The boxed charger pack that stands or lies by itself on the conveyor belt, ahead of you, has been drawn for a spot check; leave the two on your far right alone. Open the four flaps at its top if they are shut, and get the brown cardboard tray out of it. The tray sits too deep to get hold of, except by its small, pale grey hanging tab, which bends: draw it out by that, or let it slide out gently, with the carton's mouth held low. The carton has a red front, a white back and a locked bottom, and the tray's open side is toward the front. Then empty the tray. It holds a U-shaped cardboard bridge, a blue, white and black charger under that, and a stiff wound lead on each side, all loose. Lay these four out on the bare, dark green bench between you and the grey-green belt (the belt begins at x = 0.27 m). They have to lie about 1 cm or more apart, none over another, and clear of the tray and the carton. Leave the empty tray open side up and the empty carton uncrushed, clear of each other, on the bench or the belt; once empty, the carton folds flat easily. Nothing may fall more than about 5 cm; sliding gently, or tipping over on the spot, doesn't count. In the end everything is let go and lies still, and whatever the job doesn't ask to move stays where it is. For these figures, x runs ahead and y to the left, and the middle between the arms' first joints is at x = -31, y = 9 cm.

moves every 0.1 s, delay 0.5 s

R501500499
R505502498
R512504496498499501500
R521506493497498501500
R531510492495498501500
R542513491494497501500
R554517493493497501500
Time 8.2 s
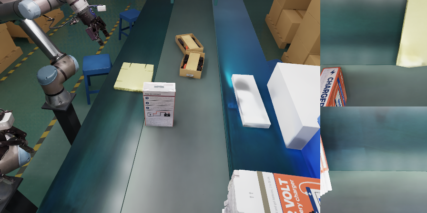C545 R402636325548587493515499599088 L430636503548587492514501599088

R565521498492497500500
R577525505491497499500
R587530516490497497500
R595535529489496496500
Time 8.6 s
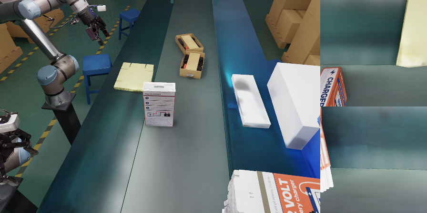C545 R407638323548587491514502599088 L430636503548587492514501599088

R601539544489496493500
R603543561490496491500
R579535553493497492500
R577538567494498491500
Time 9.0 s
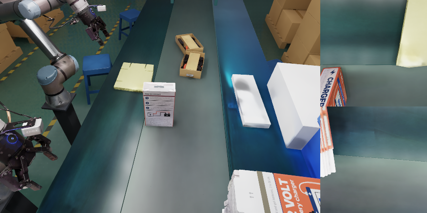C545 R423643322548587486511509599088 L430636503548587492514501599088

R574542582494498489500
R575548602495498486500
R558539586496498488500
R552543601498498486500
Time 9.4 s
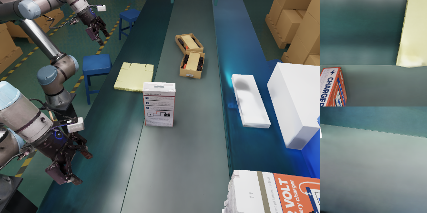C545 R447652331553582480509518598088 L430636503548587492514501599088

R542547613499497485500
R530538592500498488500
R523543607501497486500
R513546617503497485500
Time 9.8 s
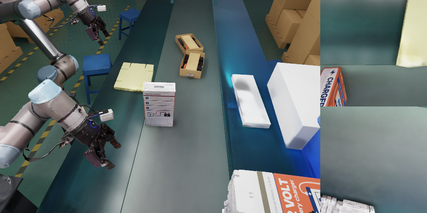C545 R465661350561576477509522597088 L430636503548587492514501599088

R507538595503498488500
R498542606505497486500
R488545611506497485500
R478549619508497484500
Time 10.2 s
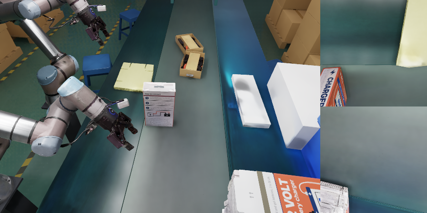C545 R475671374569569478510522597088 L430636503548587492514501599088

R479539595506497488500
R471540593507497488500
R464539588508497488500
R459539586509497488500
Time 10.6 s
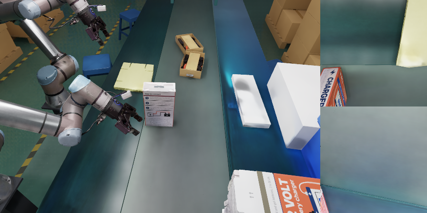C545 R478680399577561481510518598088 L430636503548587492514501599088

R455537581509497489500
R456534570509497490500
R461528556507498492500
R470521540506498495500
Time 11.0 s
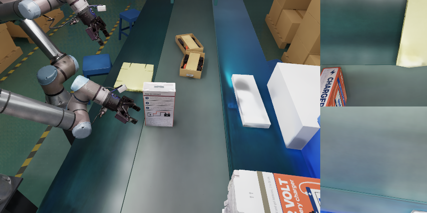C545 R473690423584552486509511599088 L430636503548587492514501599088

R480514525504499497500
R489509514
R494505507
R497503503
